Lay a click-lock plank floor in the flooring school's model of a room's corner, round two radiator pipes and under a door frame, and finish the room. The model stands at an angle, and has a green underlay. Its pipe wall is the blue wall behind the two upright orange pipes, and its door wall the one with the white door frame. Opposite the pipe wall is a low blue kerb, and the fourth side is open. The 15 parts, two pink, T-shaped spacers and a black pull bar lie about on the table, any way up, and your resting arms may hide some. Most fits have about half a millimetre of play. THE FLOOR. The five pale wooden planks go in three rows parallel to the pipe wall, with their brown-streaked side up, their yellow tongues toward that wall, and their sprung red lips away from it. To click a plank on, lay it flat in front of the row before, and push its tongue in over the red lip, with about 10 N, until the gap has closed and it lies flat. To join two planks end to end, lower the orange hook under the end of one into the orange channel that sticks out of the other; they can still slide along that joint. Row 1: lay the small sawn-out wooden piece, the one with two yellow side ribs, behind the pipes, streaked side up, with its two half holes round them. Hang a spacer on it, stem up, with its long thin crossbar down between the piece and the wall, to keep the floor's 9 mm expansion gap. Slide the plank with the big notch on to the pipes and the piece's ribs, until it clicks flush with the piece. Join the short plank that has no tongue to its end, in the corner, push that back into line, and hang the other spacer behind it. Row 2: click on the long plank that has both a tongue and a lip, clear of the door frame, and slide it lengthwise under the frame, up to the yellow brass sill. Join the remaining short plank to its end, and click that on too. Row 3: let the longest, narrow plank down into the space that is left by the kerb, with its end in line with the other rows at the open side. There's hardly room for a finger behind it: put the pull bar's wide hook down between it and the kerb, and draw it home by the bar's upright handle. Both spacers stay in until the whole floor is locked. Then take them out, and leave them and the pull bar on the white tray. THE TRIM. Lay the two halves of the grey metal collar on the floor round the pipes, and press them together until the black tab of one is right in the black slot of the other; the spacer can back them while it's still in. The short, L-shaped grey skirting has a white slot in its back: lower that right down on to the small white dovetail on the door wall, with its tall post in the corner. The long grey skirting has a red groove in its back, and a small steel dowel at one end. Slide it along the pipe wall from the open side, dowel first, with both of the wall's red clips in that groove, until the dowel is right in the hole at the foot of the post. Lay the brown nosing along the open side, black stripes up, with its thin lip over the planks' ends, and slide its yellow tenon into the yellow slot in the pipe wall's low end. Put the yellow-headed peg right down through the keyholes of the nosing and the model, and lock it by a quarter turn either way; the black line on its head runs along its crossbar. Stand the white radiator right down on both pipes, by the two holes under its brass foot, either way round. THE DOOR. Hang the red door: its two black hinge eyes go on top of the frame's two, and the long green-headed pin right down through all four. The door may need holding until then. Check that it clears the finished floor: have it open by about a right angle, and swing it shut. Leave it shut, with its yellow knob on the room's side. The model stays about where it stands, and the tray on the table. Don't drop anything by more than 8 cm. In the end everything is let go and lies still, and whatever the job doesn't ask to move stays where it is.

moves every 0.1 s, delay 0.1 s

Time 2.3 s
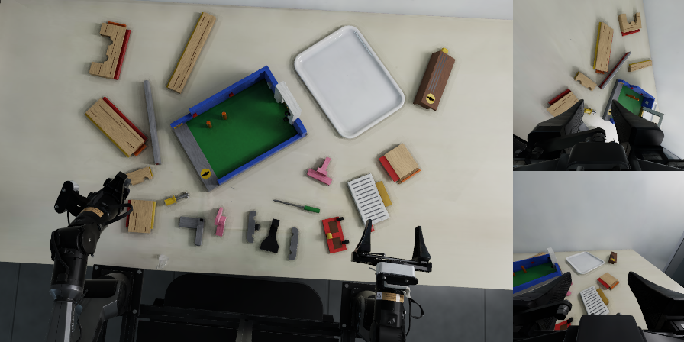C582 R573782260514514598599501486100 L424796282515586549544450575049

L500536520467458475500
L501537517471462480500
L501537514474465483500
L501534510479472487500
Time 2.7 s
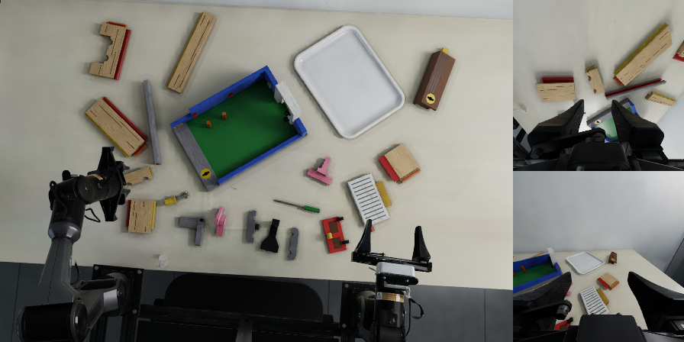C582 R573782260514514598599501486100 L424811289522596520489482598049

L502532508483477489500
L502524506489485493500
L502517505494490496500
L501508505498495498500
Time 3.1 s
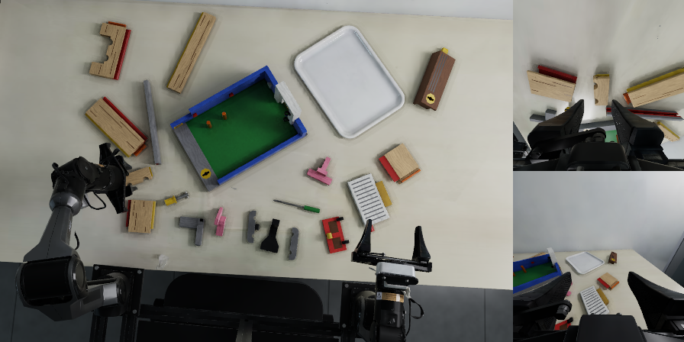C582 R573782260514514598599501486100 L424820289527596509471500596049

L501503505500497499500
L501500504
L501500503
L501500503
L501500503
L501500503
L501500503
L501500503
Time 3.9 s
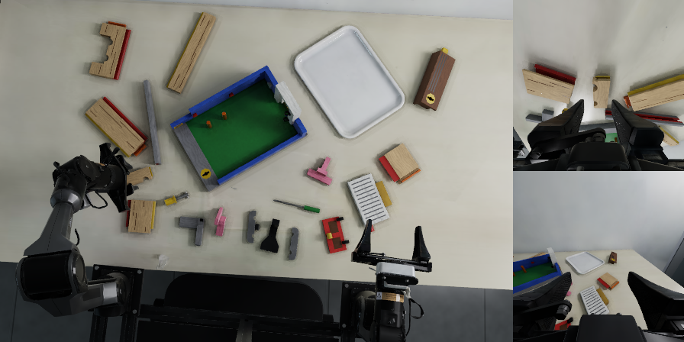C582 R573782260514514598599501486100 L424821290527596508468501595049

L500500503
L500499502
hold
hold
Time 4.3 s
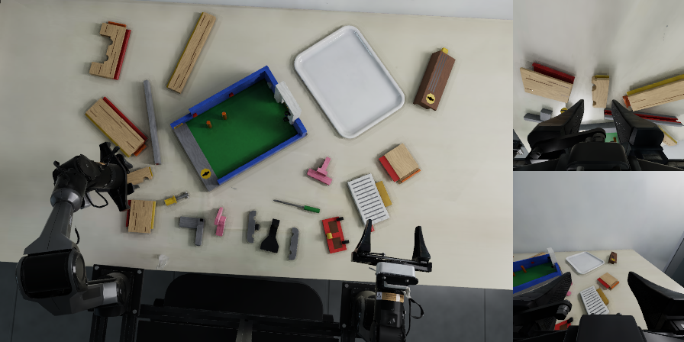C582 R573782260514514598599501486100 L424821290527596509467501594049

hold
L502506502
L504512503501501500500
L504515503502501500500
L504513501
L504512497
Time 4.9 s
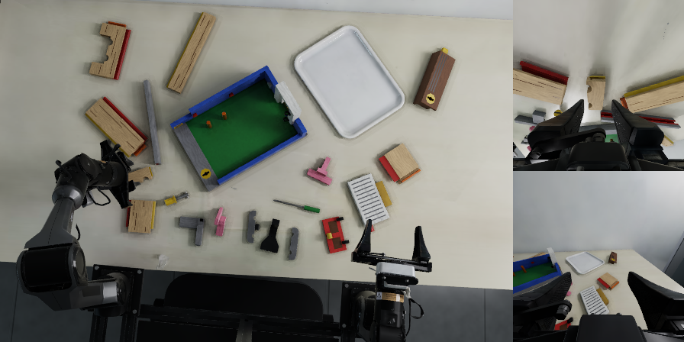C582 R573782260514514598599501486100 L424824292527596511465499594049

L504511495
L504512494
L504512494
L503512495
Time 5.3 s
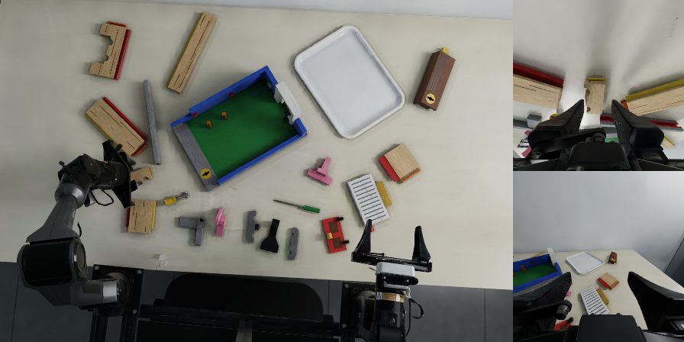C582 R573782260514514598599501486100 L425827293527595512465498594049

L503510495
L503507494
L503505493
L503504493
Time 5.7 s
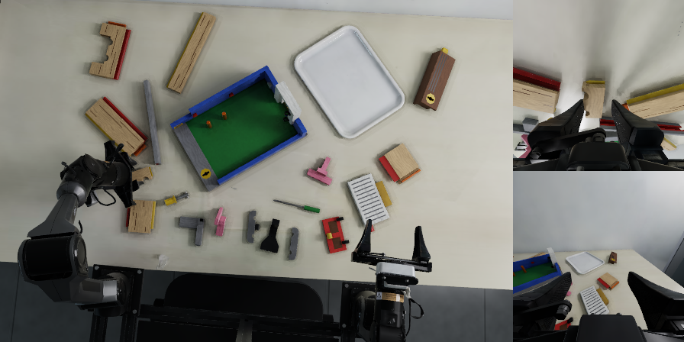C582 R573782260514514598599501486100 L425828293527595512465498594049

L502504493
L502503493
L502503493
L502504493
L502504493
L502503493
L502503493
L502503494
L502503493
L502503493
L502503494
L502503493
L502503493
L502503494
L502503493
L502503493
L502503494
L502503493
L502503493
L502503494
L502503493
L502503493
L502503493
L502503493
L502503493
L502503495
L501502497
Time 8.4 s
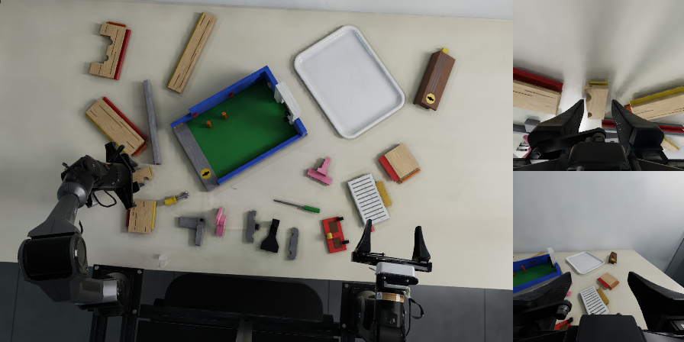C582 R573782260514514598599501486100 L425829292528596511466499594049

hold
hold
hold
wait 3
L500500500500500500460
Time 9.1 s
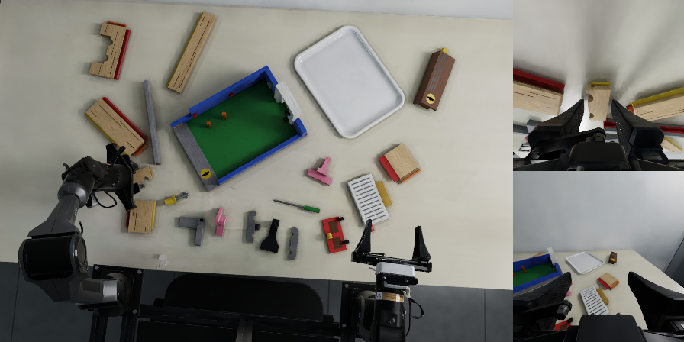C582 R573782260514514598599501486100 L426829292528596510467499594049

L500500500500500500460
L500500500500500500467
L500500500500500500470
L500500500500500500470
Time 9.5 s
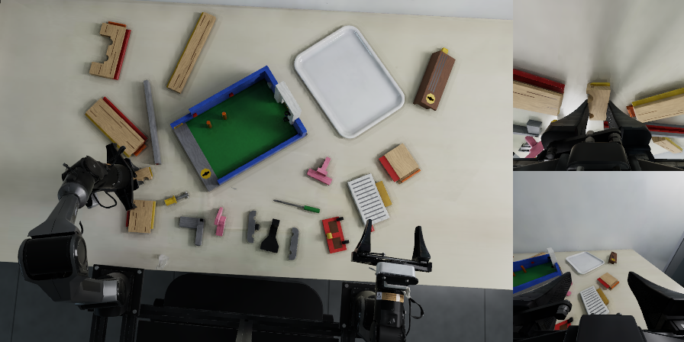C582 R573782260514514598599501486100 L426829291528596510467499594030

L500499500500500500470
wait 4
R498493501499499504500 L500490501
R495487501498498507500 L499481501
R487480504494496518500 L495470505505507505490
R481478506491494527500 L491463509510514509490
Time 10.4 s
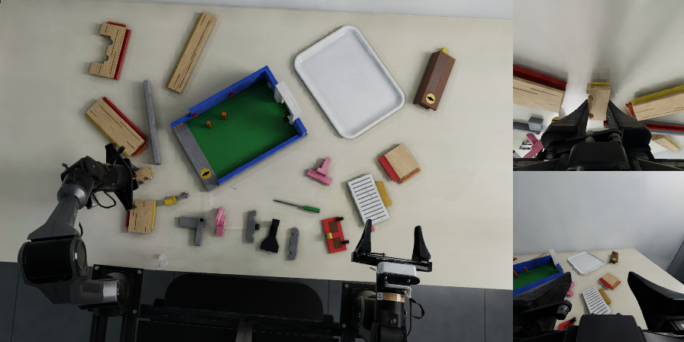C582 R572780261511517598599507488100 L425826291527596511468498595030

R470478509486492537500 L483460517519526518490
R462480511483491543500 L477460523525536525490
R455481512479491546500 L476457529530544532490
R452482512476491547500 L477454534532547535490
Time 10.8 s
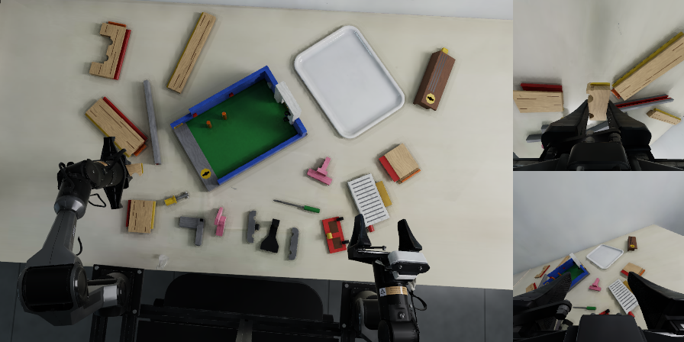C582 R561772264490534593587549492100 L420814296512596526505473596030

R447481511474490546500 L484449535533547537490
R443480510473489545500 L490447532532547538490
R439478508471489543500 L499445528531547539490
R437477506469489542500 L506443525530547540490
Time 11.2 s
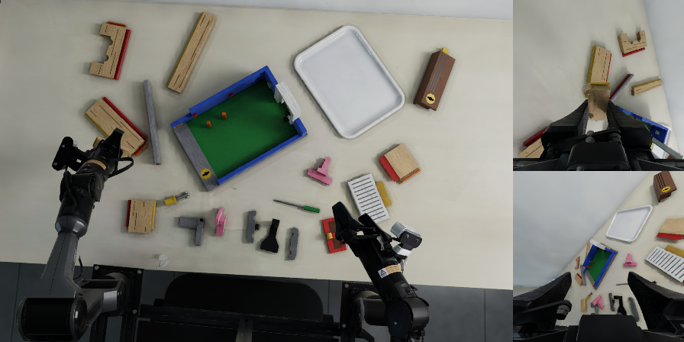C582 R543766267459547578554581479100 L416799307498583556565458564030

R435477503465490540500 L514440521530546542490
R434476501463489538500 L520438517531544543490
R433475499461489535500 L528438511531543544490
R433475497460488533500 L533438506531542544490
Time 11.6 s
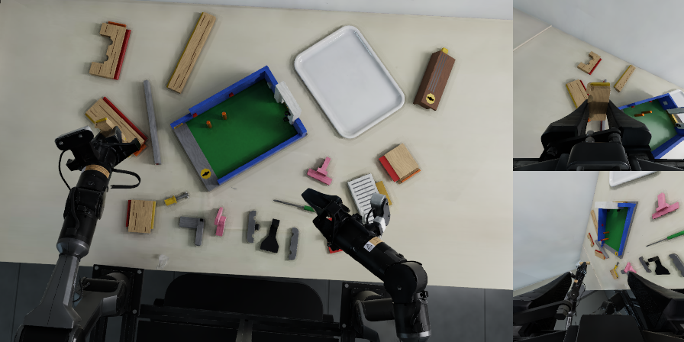C582 R522758269429549551521583448100 L422782312502560580598485510030

R437477494462488528500 L540441497532541544490
R441479493464488525500 L544443491533541544490
R449484491468489520500 L549447482535540543490
R455487490472490516500 L553450476536539543490
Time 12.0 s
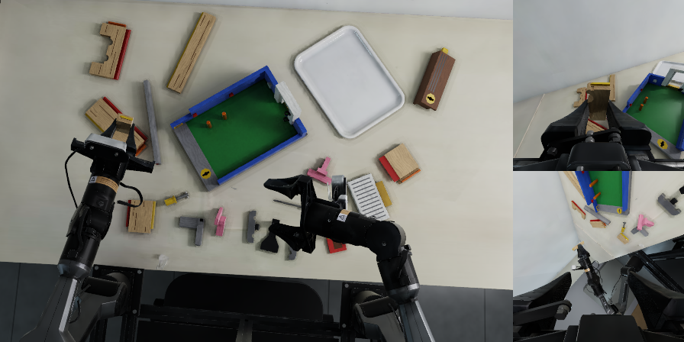C582 R503753268412541523507559420100 L435765311520535592587537467030

R463491489479491512500 L556456467537538542490
R469495489483492509500 L557460460538537542490
R478498491489493505500 L556467452541536541490
R484499493494495503500 L555472446542535539490
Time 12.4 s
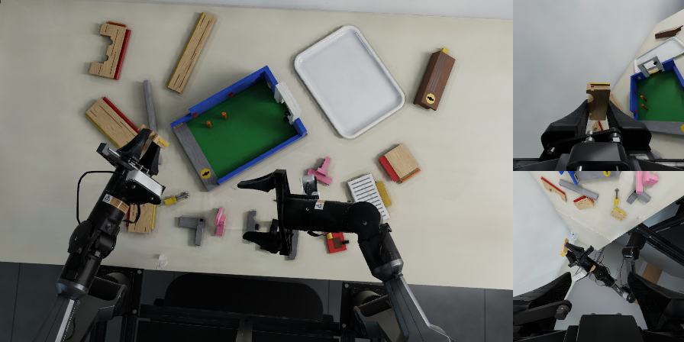C582 R492752265407535507509542410100 L454753299549514586541584463030

R490499495497496502500 L552480440543534537490
R494498497498498502500 L549485437544533534490
R497498499 L543493438542530529490
R498498500 L537498441539527525490
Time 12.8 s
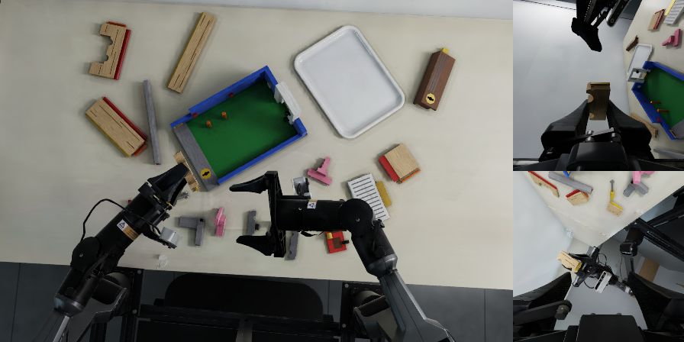C582 R490752264406534505510541409100 L471749280576504565494600501030

R498498500 L529503452532521519490
R498498500 L524505462526517515490
R498498499 L516506476517511509490
R498498499 L511505487509506505490
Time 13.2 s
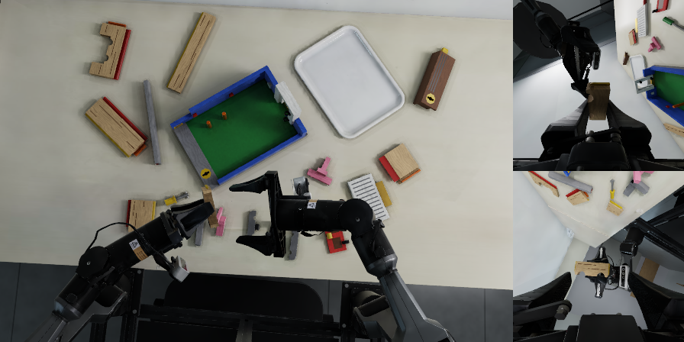C582 R490752264406534505510541409100 L480753266588504547478591535030

R498498500 L506501495504502501490
R498498500 L502498499
R498498500 L499498502
R498498499 L499499502
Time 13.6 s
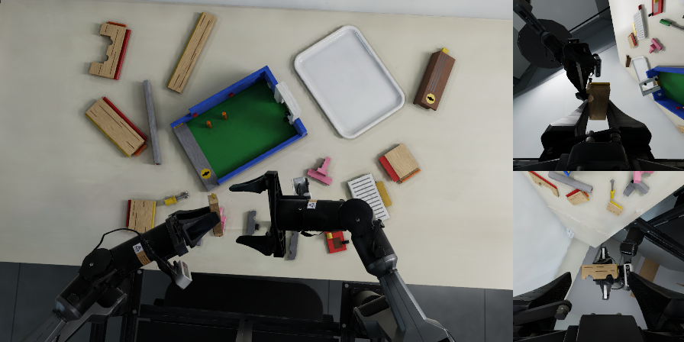C582 R490752264406534505510541409100 L481753264589502545478589539030

R498498499 L499498502
R498498500 L499498502
R498499500 L499498502
R498499499 L499498502
R498498499 L499498502
R498498499 L499498502
R498498499 L499498502
R499498499 L499498502
R499498499 L499498502
L500498502
L500498501
L500498501
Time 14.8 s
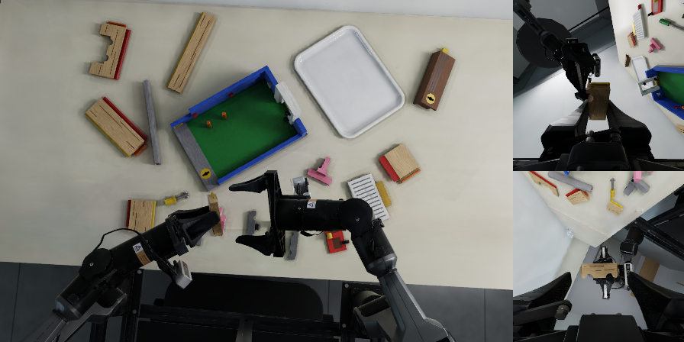C582 R490752264406534505510540409100 L481753264589502545478590539030

hold
hold
hold
hold
